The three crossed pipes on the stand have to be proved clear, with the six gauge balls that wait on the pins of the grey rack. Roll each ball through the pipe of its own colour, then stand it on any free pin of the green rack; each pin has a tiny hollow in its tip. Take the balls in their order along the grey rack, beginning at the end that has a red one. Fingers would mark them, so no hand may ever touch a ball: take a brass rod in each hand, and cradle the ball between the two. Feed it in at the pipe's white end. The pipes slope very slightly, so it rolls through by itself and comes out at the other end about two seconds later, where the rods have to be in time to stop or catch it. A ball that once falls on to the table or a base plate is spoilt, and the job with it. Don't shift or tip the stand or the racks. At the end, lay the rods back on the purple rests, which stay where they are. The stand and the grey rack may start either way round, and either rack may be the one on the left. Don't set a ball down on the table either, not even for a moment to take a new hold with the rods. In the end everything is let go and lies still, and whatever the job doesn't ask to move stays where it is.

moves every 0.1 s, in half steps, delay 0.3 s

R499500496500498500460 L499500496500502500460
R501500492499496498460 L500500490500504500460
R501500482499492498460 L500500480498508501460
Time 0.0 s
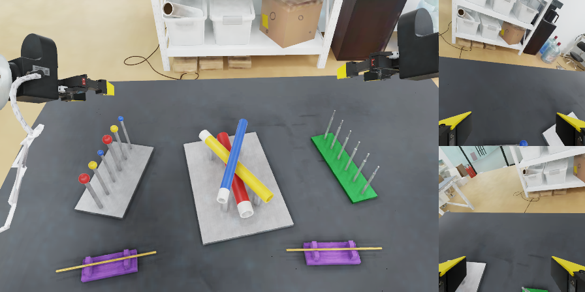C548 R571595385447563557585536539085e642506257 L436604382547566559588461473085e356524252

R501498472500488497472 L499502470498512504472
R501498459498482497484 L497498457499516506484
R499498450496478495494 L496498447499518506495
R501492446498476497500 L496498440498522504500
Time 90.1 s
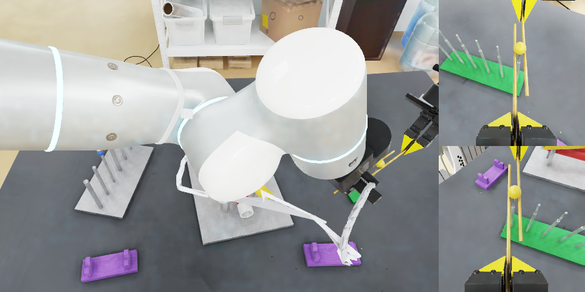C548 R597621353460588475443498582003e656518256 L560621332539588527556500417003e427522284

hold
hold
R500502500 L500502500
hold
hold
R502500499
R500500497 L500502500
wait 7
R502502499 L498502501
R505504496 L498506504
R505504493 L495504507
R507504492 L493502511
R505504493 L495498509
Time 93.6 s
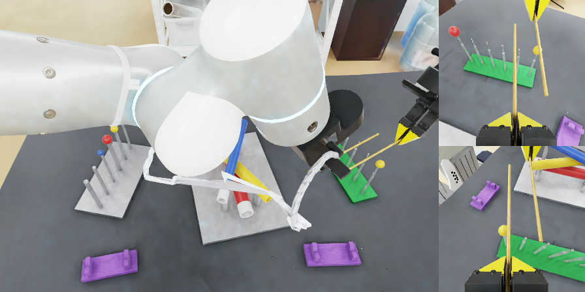C548 R588610350459588476450500587003e656515253 L547610337540588524550501413003e412518281

R421500491496508498498 L425496511499508498497
R424500491496506501498 L426498510499508498497
R424500491494506499498 L425498511499508498497
R424502494496508498498 L423498509499508498497
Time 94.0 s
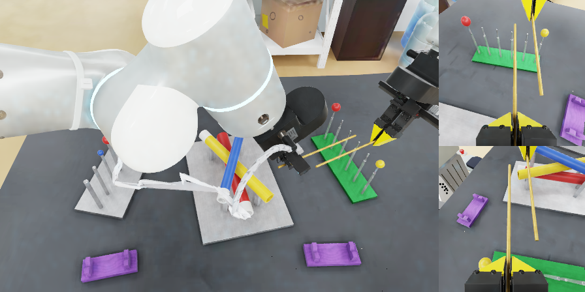C548 R575610350459588477458503591003e652514256 L533610339542588521543501410003e400519279

R425500492496506498498 L429496510499508498497
R425502488494506499498 L427498511497508500497
R421500491494508499498 L426496510497508500497
R424500491496506498498 L427496511499508498497
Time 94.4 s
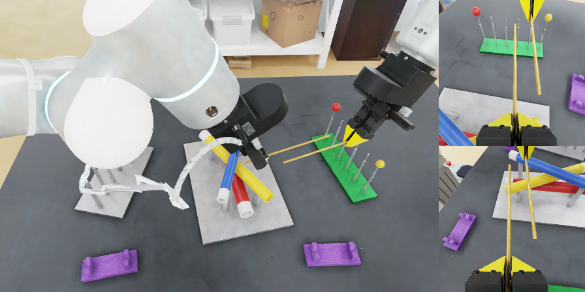C548 R562610349458588478465507593003e648513260 L519610341544588518536501407003e389520276

R423500492496506498498 L429496513499508498497
R420500492494508499498 L426498512499508498497
R425498492494506499498 L429496513499506498497
R427498494497506500498 L427496511499506498497
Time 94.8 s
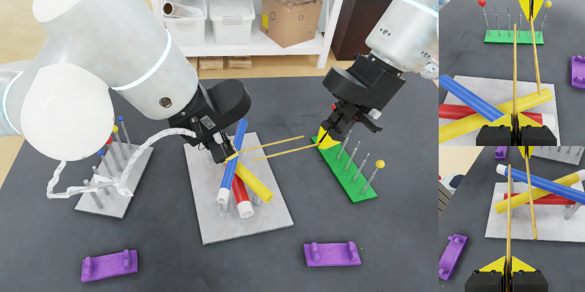C548 R549610349457587478472510595003e642513264 L506610344545588514529501404003e379522272

R421496496497508500498 L427496511499510498497
R424500491496506498498 L430498512500508500497
R424500491497506500498 L428496516500506500497
R423498492496508501498 L427494517499508498497
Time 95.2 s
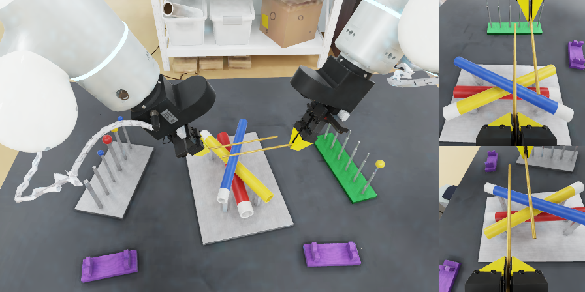C548 R536610348456587478479514597003e635512268 L492610346546588510521500402003e371523267

R424500491494508499498 L428494518499508498497
R424500491497508500498 L428494521500506500497
R423498492497508500498 L431494519500506500497
R424500491497506500498 L429494520502508499497
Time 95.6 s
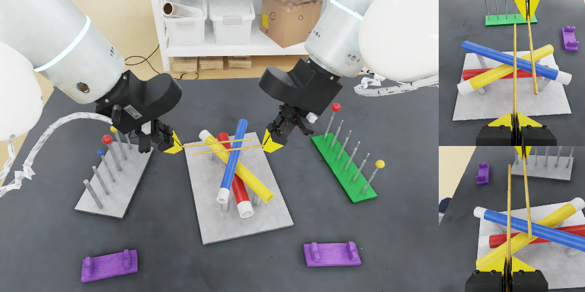C548 R522610347454586478486517598003e628511272 L479611348547588506513500401003e365523262

R423500492497506500498 L428494518502508499497
R424500491496508501498 L428494518500506500497
R423500492496508501498 L428494518500506500497
R423500492497508500498 L428492521500506500497
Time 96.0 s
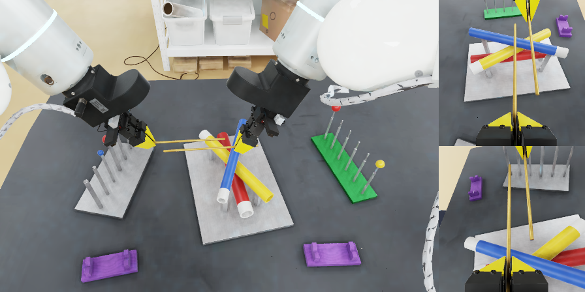C548 R509610346453586480494520598003e619511275 L466611351547588503506500400003e361523258

R423500492497508500498 L426494520500506500497
R421500491497508500498 L429494520502508499497
R423502492497508500498 L429494520500508500497
R423500492496506501498 L429494520500508500497
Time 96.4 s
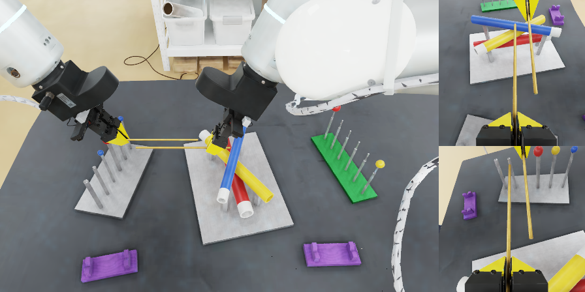C548 R495610346451585481501523597003e610512278 L452611353547588499499500400003e358524255

R423502492496508501498 L430492522502506499497
R422500495497510500498 L430494517502506499497
R427500491497506500498 L434496513500506500497
R449502494 L456494512
